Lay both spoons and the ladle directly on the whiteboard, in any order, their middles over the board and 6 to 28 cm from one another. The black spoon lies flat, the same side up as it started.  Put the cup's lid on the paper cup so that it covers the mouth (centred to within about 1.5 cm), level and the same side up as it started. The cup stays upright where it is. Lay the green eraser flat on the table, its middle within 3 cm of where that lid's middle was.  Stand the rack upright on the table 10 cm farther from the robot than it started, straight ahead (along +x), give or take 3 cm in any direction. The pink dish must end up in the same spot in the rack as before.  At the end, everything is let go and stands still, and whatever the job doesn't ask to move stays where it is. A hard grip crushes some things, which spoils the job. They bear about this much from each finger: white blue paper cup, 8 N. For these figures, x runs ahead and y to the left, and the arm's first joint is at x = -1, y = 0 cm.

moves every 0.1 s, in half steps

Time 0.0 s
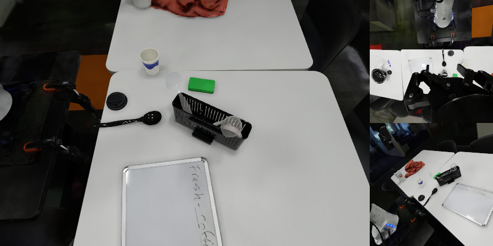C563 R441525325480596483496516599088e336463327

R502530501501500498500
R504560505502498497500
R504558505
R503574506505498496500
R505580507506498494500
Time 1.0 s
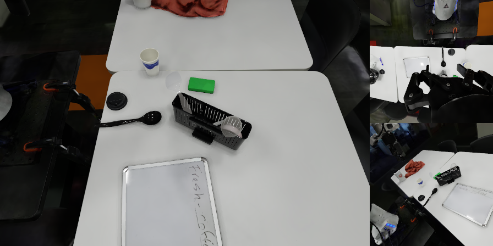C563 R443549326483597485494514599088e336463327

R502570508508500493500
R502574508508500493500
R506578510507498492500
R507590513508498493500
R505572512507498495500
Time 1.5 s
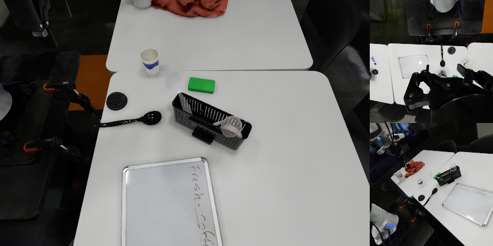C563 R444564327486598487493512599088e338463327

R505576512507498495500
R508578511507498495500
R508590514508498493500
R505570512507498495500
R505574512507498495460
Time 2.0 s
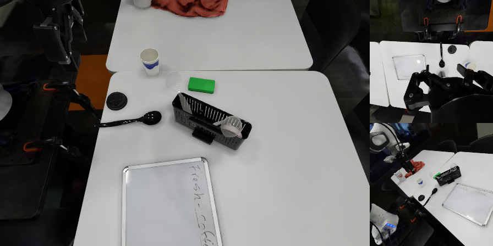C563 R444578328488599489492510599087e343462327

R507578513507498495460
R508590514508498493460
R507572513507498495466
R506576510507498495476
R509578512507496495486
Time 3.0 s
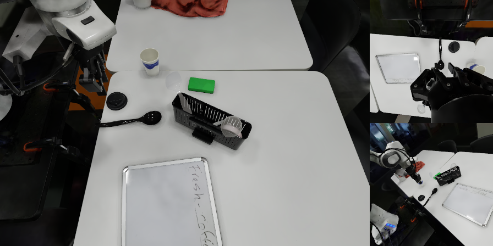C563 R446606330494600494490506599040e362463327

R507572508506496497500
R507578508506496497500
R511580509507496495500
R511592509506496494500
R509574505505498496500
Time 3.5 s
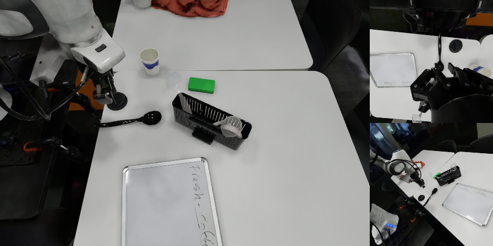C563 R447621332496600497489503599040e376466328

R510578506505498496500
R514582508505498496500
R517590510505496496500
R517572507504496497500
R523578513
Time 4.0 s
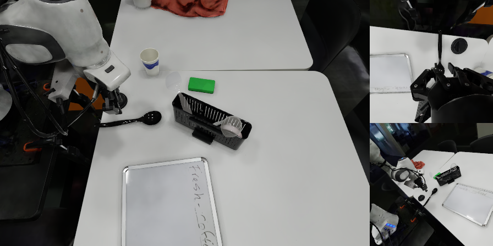C563 R447635333498600499488501599040e390473329

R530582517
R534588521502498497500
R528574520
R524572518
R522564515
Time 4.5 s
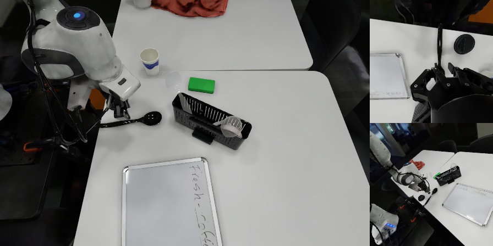C563 R450648335498600500486500599040e403482331

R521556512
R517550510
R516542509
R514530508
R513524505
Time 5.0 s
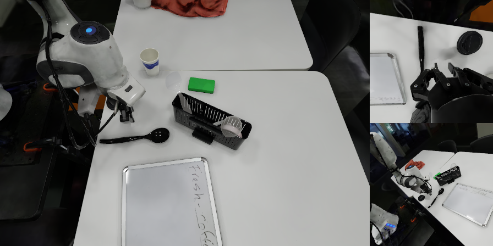C563 R451656336498600500486500599040e410489332

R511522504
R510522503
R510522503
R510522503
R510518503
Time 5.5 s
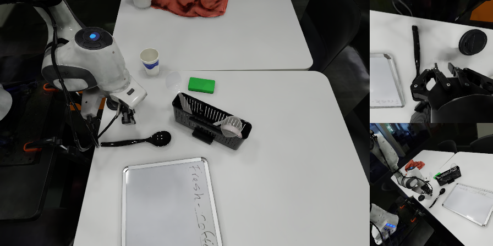C563 R451659337498600500486500599040e412492332

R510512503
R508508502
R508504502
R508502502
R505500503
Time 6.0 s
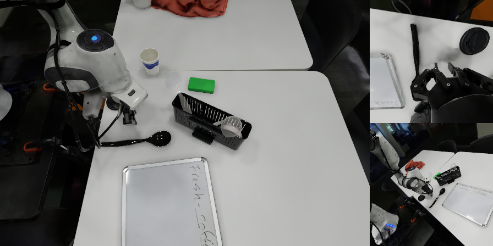C563 R452660337499600500486500599040e414493332

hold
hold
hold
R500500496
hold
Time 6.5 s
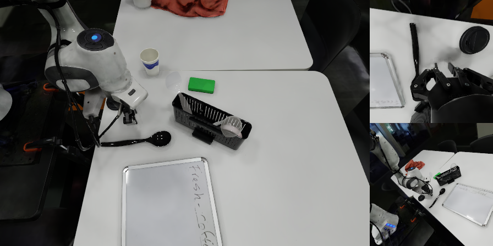C563 R453660337499600500487500599040e413493333

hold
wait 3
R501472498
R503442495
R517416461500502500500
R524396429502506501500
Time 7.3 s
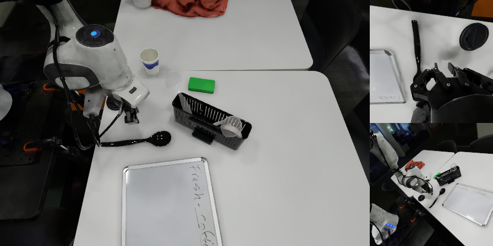C563 R456656336501600500488501599040e411491332

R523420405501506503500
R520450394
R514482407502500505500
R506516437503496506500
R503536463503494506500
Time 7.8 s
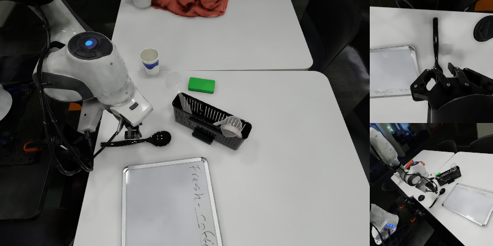C563 R461649319502600499494501600040e407486323

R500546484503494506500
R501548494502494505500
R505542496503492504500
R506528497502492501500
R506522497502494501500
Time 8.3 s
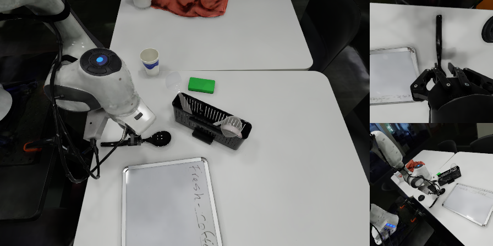C563 R461657317499600499494501600040e412492321

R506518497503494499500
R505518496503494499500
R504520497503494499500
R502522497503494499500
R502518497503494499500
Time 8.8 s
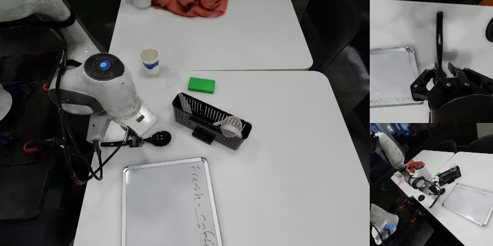C563 R461660317499600499494501600040e414494321

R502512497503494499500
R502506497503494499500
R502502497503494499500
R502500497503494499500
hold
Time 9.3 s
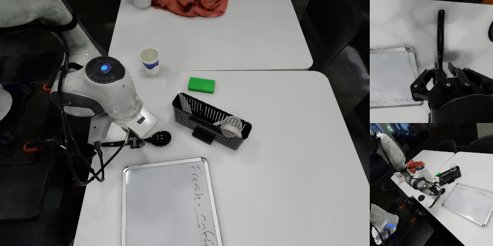C563 R461661317500600500492500600040e415495320

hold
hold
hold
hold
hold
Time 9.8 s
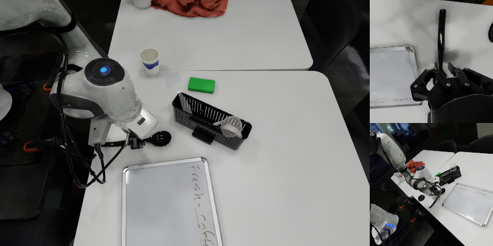C563 R461661317500600501491499600040e415496319

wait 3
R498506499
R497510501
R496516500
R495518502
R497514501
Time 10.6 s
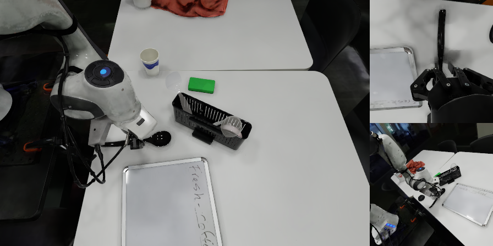C563 R460663317500600501491499600040e416497319

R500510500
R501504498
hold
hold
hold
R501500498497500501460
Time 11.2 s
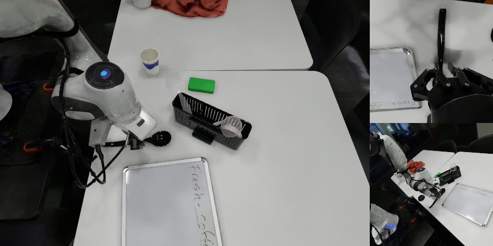C563 R460664317500600501491499600039e416498319

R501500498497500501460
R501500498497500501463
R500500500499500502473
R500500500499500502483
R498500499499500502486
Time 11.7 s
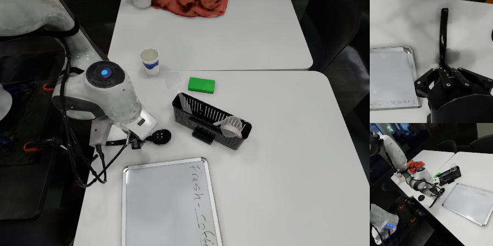C563 R461664317500600500490500600014e417498319

R498500499499500502486
R497500501499500502486
hold
hold
hold
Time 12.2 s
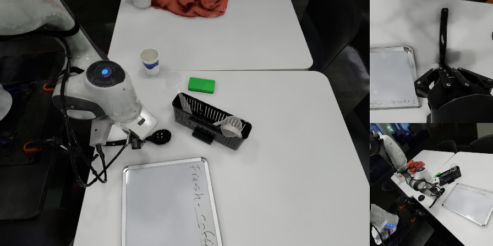C563 R461664317500600500490500599014e416497320

hold
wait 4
R498470499
R498440499
R513410473
R526384446
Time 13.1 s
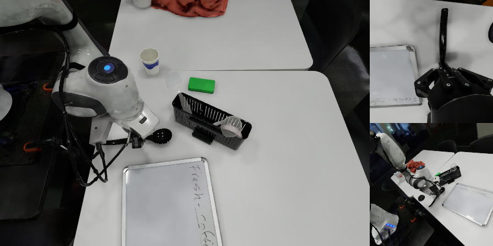C563 R462659316498600499491500600014e414494320

R534400423
R536426408
R536456403504494497490
R527480432504494497490
R533490438504492497490
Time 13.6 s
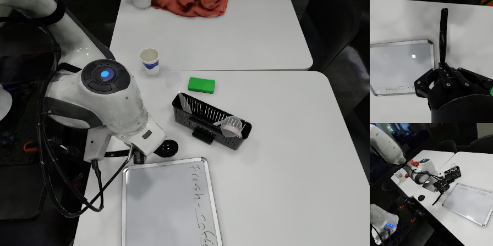C563 R468648300498600499492501600014e407488313

R540494437504492497490
R549494429504492497490
R541498443504494497490
R545500436504494497490
R547502432504492497490
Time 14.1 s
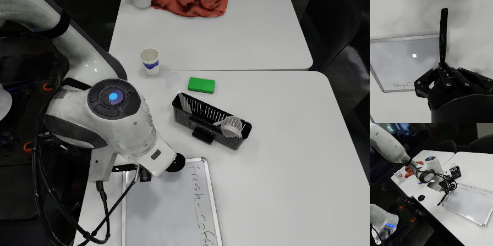C563 R474646289498600499492501600014e408490308

R552500424504492497490
R543502439505492496490
R545502436505494496490
R547502432505494496490
R553500422504492497490
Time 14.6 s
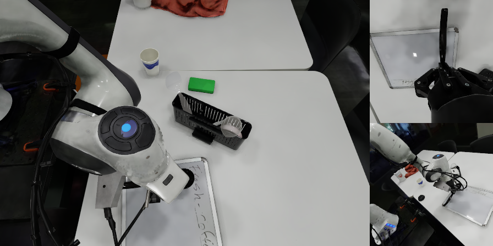C563 R480645276498600499491501600014e409493302

R546502439502492497490
R548502435503494495490
R548506431505494496490
R552504419504492497490
R545506436505494496490
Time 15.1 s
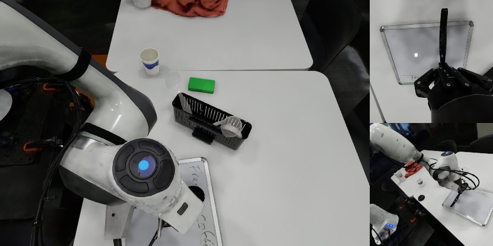C563 R487644264498600499490501599014e410498297

R541526443505494496490
R537544454505494496490
R536554461505494496490
R530544471505494496490
R524542481505494496490
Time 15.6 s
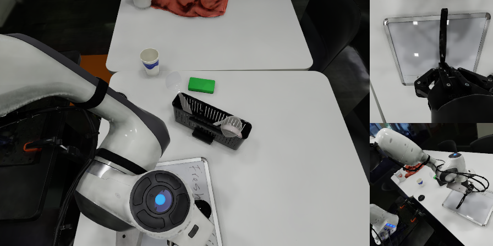C563 R491650256497600499489501599014e413506293

R518538489505494496490
R516534493503494495490
R513532493503496495490
R513524493503496495490
R515522494503496495490
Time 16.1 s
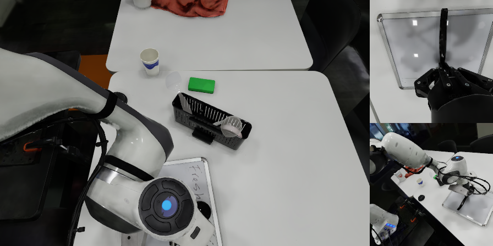C563 R491656256496600499489500599014e415510292

R516520493502496492490
R513522493502496492490
R513524493502496492490
R516520493502496492490
R517516491502496492490
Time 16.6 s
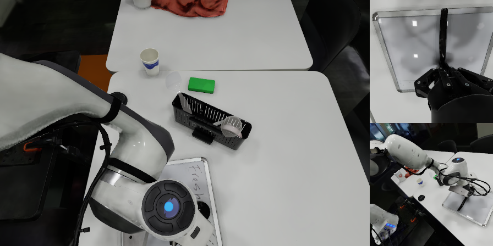C563 R491658256496600500489500599014e416512292

R517510491500496491490
R517506491500496491490
R516504493500496491490
R516504493500496491490
R511506492502496492490
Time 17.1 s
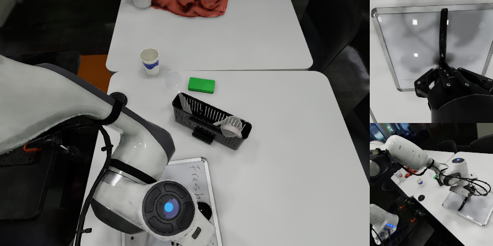C563 R492659256498600499488500599014e416513291

R507506495503496495522
R504504497502498497522
R503502499501500498522
R503500504500500500513
R502498505
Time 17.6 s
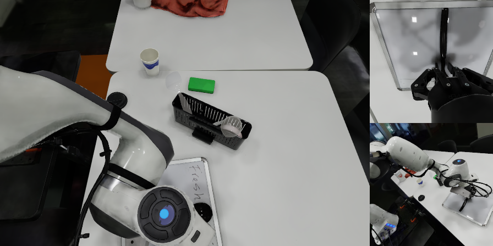C563 R493660255500600500487500599036e416514290

R500498504
hold
hold
hold
hold
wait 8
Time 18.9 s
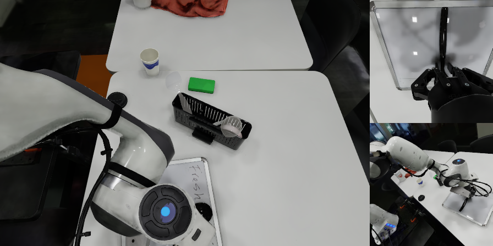C563 R493660255500600500487500599036e416513290

hold
R497464501
R498430503
R496404539504514505500
R491388577507526508500
R487402605509534512500
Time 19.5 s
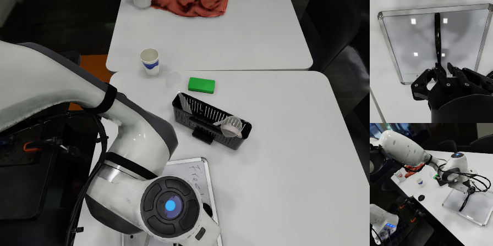C563 R495649259498600501494499600036e414507293

R484424617509536512500
R482444614509536512500
R479466578507528508500
R479472571507528508500
R481470570506532510500
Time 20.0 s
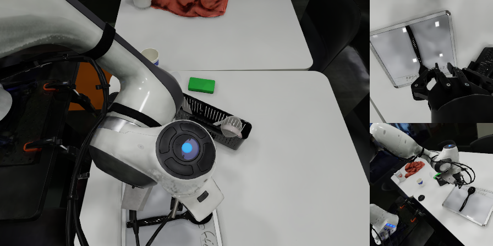C563 R494641277493600507513494599036e413499302

R483464582508534511500
R488466567507526508500
R489464572507526508500
R486462577506530510500
R486460586508534511500
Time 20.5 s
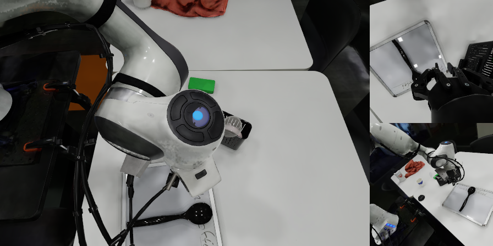C563 R494636290488599512530492595036e412496307

R488466571507526508500
R488464574507528508540
R488464578507530508540
R488462587508534509540
R489466572507526508530
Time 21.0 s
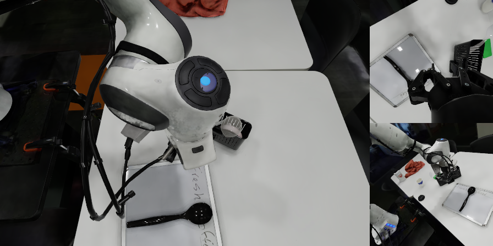C563 R494631304486597517547491588062e411492312

R489464576507528508520
R490464579508530509511
R488460590510534510500
R489466572507526508500
R488466574507526508500
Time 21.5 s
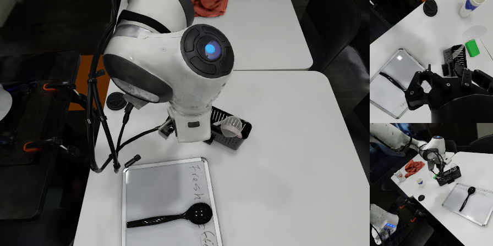C563 R493626318484596523562491578078e410490316

R488464578508530509500
R488460590509534512500
R490466570507526508500
R491464573507528508500
R489464572507528508500
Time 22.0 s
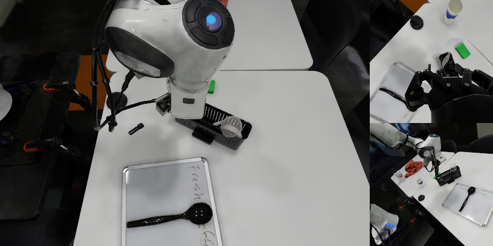C563 R493622332484594530574492566078e408487320

R488464574508530509500
R489466569507526508500
R489474549505518507500
R489478540503516506500
R490480534504514505500
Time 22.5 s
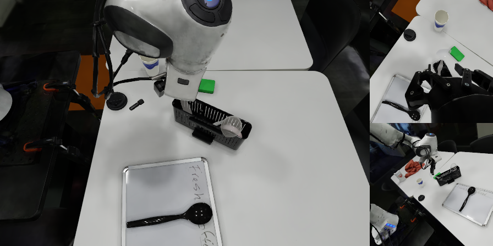C563 R493618342484593534582494556078e407486322

R491480532504514505500
R492480530504514505500
R491480527504512505500
R491482527505510503500
R491482525505510503500
